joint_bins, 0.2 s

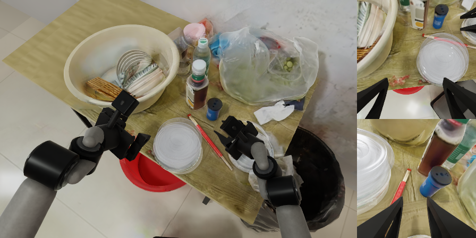R joints 19 11 -16 -126 -35 25 -44, 541 -8 76, 65 60 -46, 75 -59 30, 36. L joints 13 60 24 -144 49 63 -23, 483 229 167, 55 -41 -72, -60 -80 0, 81. Torso joints 528. Base. Camera 235 97 708, 46 3 -89, 6 -100 -1

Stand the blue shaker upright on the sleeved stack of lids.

123 104 137 137 139 158 126 103 128 128 128 128 128 128 128 232 128 128 128 128
